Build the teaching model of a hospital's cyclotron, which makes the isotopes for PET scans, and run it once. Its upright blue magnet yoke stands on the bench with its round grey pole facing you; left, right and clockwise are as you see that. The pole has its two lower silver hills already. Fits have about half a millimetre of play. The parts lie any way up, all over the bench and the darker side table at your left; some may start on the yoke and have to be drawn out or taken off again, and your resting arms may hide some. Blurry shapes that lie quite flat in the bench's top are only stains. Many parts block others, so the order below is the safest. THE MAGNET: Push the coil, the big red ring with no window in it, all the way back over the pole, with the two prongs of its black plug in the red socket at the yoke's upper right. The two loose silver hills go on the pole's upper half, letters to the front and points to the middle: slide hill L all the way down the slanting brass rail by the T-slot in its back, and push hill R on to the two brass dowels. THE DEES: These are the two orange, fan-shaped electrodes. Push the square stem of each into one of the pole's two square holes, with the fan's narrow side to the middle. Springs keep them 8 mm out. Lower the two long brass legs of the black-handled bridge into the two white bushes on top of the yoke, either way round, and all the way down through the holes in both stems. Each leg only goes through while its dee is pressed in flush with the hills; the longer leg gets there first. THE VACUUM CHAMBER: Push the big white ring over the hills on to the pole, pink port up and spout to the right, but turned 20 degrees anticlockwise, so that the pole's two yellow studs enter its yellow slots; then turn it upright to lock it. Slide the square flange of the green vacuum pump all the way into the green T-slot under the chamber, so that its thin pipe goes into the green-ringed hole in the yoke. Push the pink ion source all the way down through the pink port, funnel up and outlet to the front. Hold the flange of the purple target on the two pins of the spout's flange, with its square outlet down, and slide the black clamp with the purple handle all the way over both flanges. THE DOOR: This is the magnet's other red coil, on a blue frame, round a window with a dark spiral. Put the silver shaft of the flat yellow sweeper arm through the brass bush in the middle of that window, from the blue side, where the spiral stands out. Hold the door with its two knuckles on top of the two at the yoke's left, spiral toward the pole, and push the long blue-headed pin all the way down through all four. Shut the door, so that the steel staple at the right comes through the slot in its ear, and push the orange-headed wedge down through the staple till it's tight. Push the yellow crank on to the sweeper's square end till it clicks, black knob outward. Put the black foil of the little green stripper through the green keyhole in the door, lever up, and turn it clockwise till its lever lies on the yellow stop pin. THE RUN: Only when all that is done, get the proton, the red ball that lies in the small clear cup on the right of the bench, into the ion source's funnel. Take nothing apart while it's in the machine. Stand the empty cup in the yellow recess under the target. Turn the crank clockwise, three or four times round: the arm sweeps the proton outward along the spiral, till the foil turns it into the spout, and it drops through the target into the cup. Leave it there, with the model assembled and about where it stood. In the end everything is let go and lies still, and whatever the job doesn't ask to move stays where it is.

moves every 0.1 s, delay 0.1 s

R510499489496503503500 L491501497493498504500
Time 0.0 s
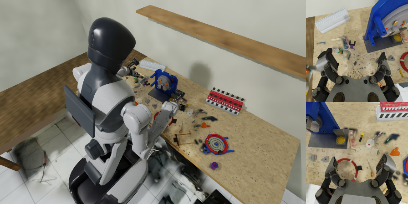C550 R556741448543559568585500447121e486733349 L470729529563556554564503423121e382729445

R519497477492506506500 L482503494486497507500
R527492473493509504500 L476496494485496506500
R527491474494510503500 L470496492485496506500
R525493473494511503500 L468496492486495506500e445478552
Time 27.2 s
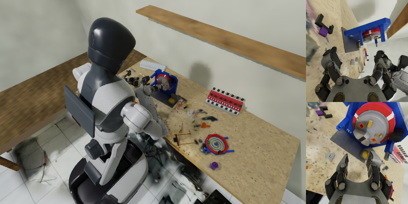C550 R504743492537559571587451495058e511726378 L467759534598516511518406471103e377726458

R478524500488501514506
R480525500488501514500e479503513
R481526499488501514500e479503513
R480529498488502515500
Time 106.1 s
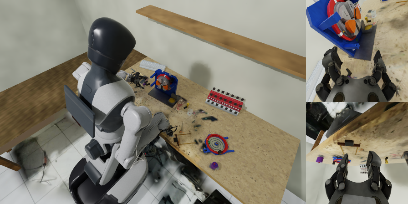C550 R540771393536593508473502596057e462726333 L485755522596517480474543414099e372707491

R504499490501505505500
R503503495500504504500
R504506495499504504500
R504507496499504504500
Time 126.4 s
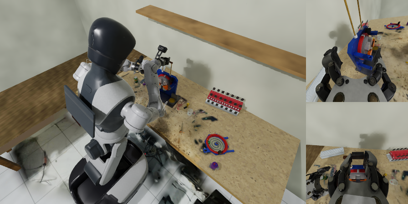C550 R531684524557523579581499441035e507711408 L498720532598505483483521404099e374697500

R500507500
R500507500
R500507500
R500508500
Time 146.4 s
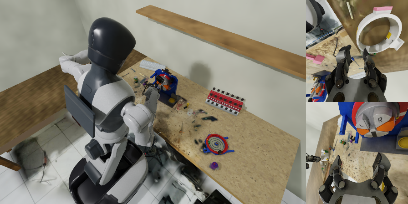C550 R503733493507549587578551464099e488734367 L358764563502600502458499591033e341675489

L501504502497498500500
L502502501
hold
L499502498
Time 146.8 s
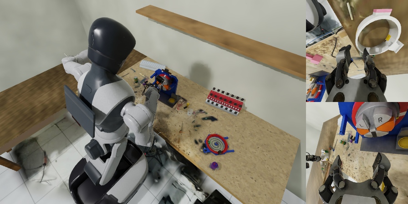C550 R503733493507549587578551464099e488734367 L358765564501600499456502590033e344678491

hold
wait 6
L500508500
L499517499
L501513499
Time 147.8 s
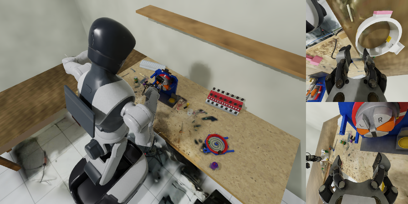C550 R503733493507549587578551464099e488734367 L357767564500600498456501590033e344679491

L501510500
L500511501e502502501
L501513499e502501501
L499506500
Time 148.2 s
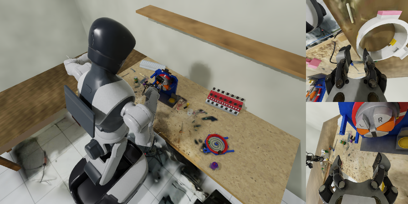C550 R503733493507549587578551464099e488734367 L358773563501600498456502590033e346682491

L500504502
L500506501
L501507500
L501507501
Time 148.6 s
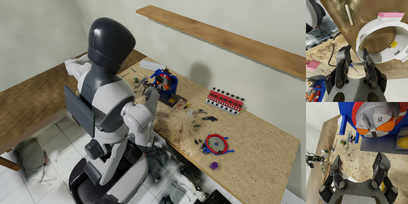C550 R503733493507549587578551464099e488734367 L357775563500600498456502590033e347683492

L501507501
L502506501e501498502
L501503501501500500467e499495502
L499499501501500500467
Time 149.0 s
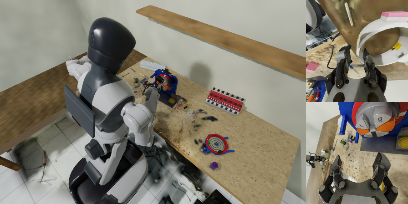C550 R503733493507549587578551464099e488734367 L357778563501600498456502590026e348684492

L500498500500500500481
L500499500500500500493
L501499501500500500493
L500499501500500500493
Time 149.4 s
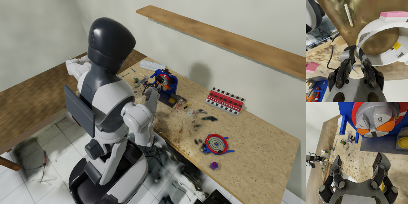C550 R503733493507549587578551464099e488734367 L357778563500600499456502590008e347683492

hold
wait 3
R505506494498500507500
R510512489495500514500
R519517484494502514500
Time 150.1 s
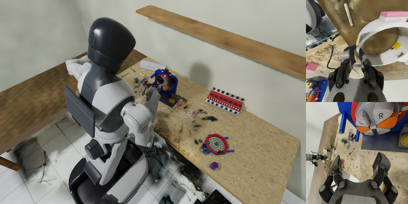C550 R503734491502552586575556464099e488734367 L357778563501600499456502590008e348683492

R521520482495502513500
R522522480495502513500
R522523480494502513500
R522522480494501513500 Le499494502
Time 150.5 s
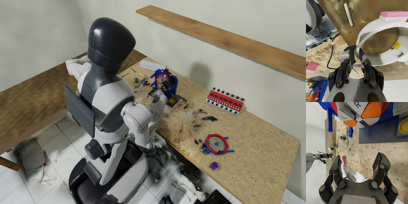C550 R509740485493556582563566460099e489734365 L357778563501600499456502590008e348683492

R522522480494501514500 Le499493503
R521519482494502514500
R518516485494502515500e520497497
R512509492496501509500e519497495 L500486500
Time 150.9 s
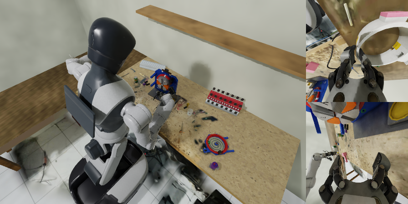C550 R517749477479560577546576453099e492734364 L357778564501600499456502590008e347681493

R510505496 L500471500
R503501499 L498463501
L503475500501508503493
L507486500502516506493
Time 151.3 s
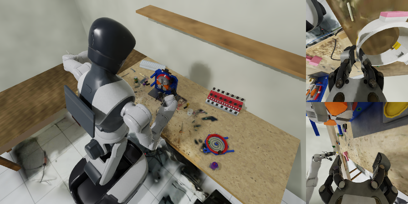C550 R519750476477561576542576451099e497733363 L358767564500600499458501591008e344673493

Re509498494 L520493499504518505493
Re510498493 L526494499505518506493
R502501499 L532497495507517506493
L536499494509514505493
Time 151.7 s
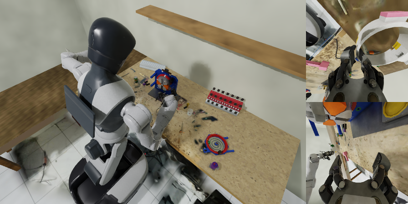C550 R520751476477561575542576451099e498733362 L366763565492599508482491598008e343669493

L525501493505510503493
L524503491505509503493
L529502491509510504493
Re507498495 L528503488506509503493
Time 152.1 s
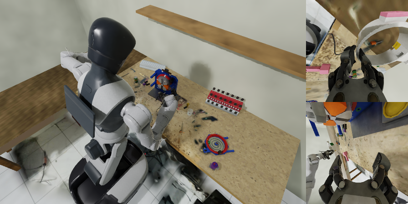C550 R520751476477561576542576451099e499732362 L378762564488597522497478597008e343668493

Re507498495 L526504486507508504493
L530503486510509504493
L529504484507509503493
L526505483507507504493
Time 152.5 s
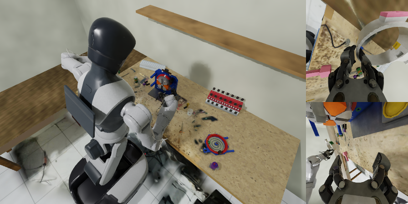C550 R520751476477561575542576451099e500732361 L390762560486592536511465593008e343671493

L527504484509507504493
L528505482507507502493
L515504488504504501493
L512503490503504501493
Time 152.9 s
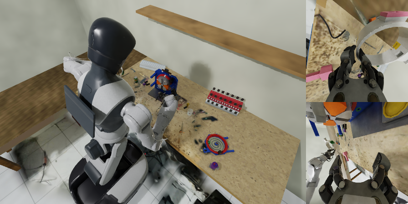C550 R520751476477561575542576451099e501732361 L399763555485586549521455587008e344678492

L511503490504504503493
L513504488503503502493
Re505499496 L511504490503503501493
Re505499496 L509503492502503501493
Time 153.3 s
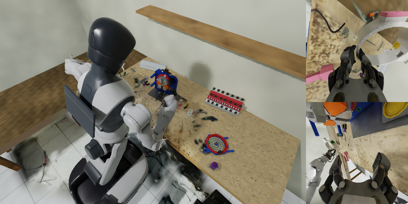C550 R520751476477561576542576451099e501732360 L403763552484582555525450583008e345682491

L507503491501502501493
L507503493501502501493
L508503493502502501493
L508503493502502501493
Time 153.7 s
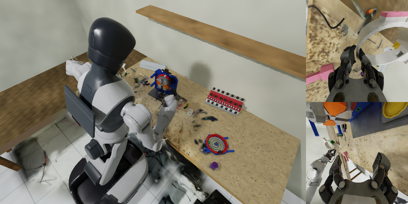C550 R520751476477562575542576451099e502732360 L406763550484580558528447580008e346684490

L506503493
L502503495e501496503
L501502497e500495503
L501502498
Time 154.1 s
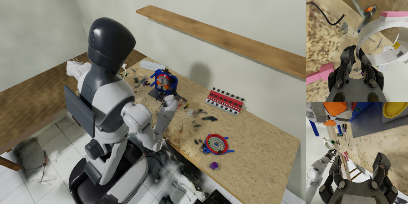C550 R520751476477561575542576451099e502732360 L407763549484578560529446579008e347686490

L501503497
L500503497
L500502498
hold
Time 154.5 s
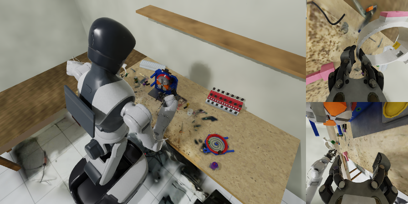C550 R520751476477561575542576451099e502732360 L407764549484579560529446579008e347685491

hold
L512500490505504502493
L524500482511507505493
L525503479508506504493
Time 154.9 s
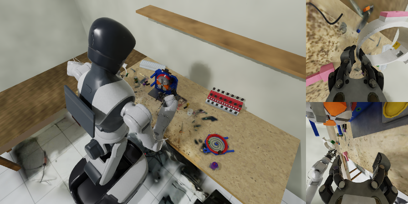C550 R520751476477561575542576451099e502732360 L410763547484574565534442574008e348688490

L524502479508505504493
L525499478512506506493
L524503477508506505493
L520505476507504505493
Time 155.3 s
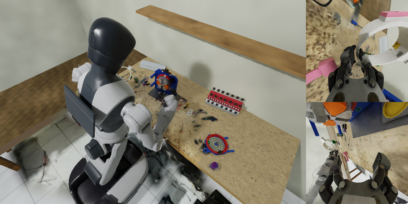C550 R520751476477561575542576451099e502732360 L421762539485562577545435561008e354702484

L520502476511504506493
L515507474507503504493e514527463
L519503477507505506493
L522500476510505507493
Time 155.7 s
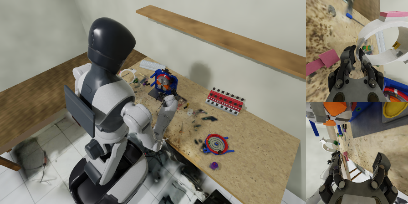C550 R520751476477561575542576451099e502732360 L429762531487549586554431547008e360718465

L521502477508505506493e517517471
L521502477507505507493
L523500475509505508493
L523500478508506507493
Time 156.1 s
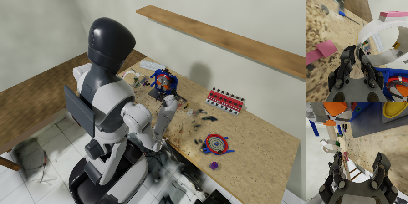C550 R520751476477561575542576451099e502732360 L438761522489535593564431533008e367724456

L524500479508506507493
L526497479510506508493e519508478
L525498479508506507493e518507477
L524499480507506507493
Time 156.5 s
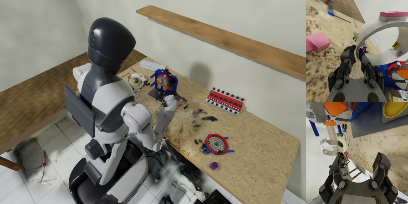C550 R520751476477561575542576451099e502732360 L448760514495520598574435517008e375727449

L527498480508507509493
L528496482507507508493e518504485
L530495485507507507493e518503482
L529497485507507508493
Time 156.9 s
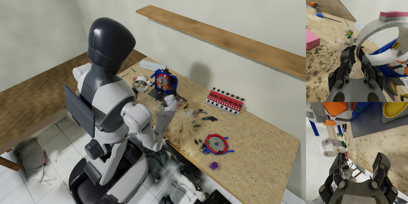C550 R520751476477561575542576451099e502732360 L459759507503509600582442503008e381729444

L529497486506507507493
L533494489506509506493e515501494
L536494491506511507493e514501493
L530496493505509507493
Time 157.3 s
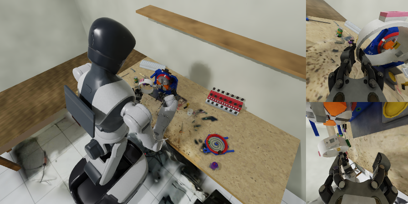C550 R520751476477561575542576451099e502732360 L472757502515501599587452487008e388730442

L531495497505510506493
L537493499504512506493
L531493501504511505493e507500510
L528493504503512503493e502499512
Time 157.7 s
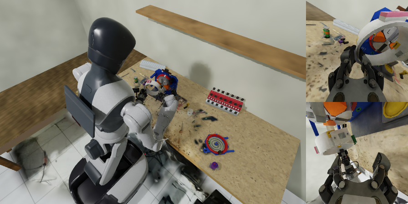C550 R520751476477561575542576451099e502732360 L485756501531498595587461471008e391730446

L523498506500511503493
L521495507501510502493
L517494504502508501493
L512495505501507501493
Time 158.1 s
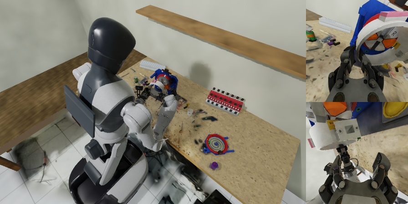C550 R520751476477561575542576451099e502732360 L494755504545499590584465458008e391729453

L510497505500507500493
L508496505500506500493e496499505
L507497504499505500493e496499502
L505499504499504500493
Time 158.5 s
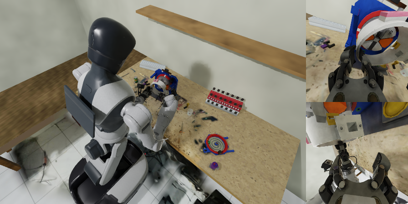C550 R520751476477561575542576451100e502732360 L498754506553499585580466450008e390728458

L505499504500504500493
L506497504500504500493
L505497502500504500493
L503498501
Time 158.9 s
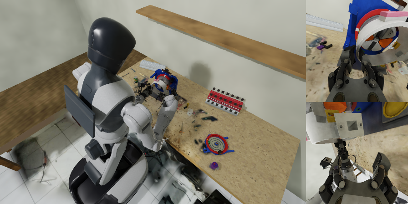C550 R520751476477561575542576451099e502732360 L500754508558501582577466446008e389728460

L502499499
hold
hold
hold
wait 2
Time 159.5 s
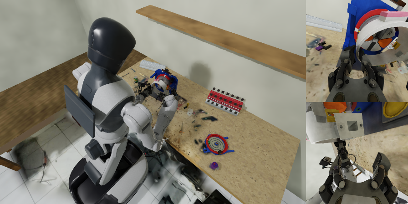C550 R520751476477561575542576451100e502732360 L500754508559501581576466445008e389727461

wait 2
L502499503
L504499505
L505499506500501500493
L505500506
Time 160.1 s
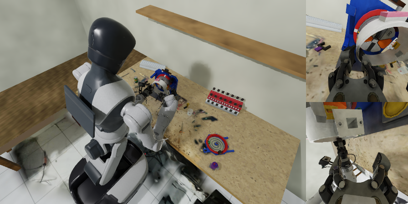C550 R520751476477561575542576451099e502732360 L501754509559500581576466444008e390727462

L504500507
L503501507
L502500504
L501501502
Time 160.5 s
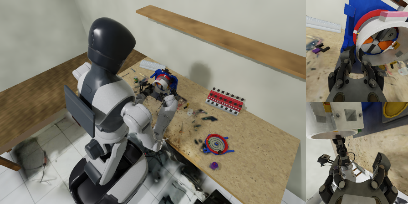C550 R520751476477561575542576451100e502732360 L503754511560500580575466444008e391727463

Le499501495
Le499501495
L498501500
L498502500
